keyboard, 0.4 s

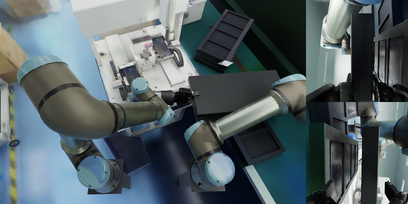R 691 793 478, -98 15 -10, -15 -99 -1, 87. L 212 771 431, 100 1 10, -1 100 0, 35. Camera 958, 0 89 46, 100 0 0

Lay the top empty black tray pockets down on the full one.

R> d4 f47 j4 x1 L> d17 f29 w1 q1 j1 x34
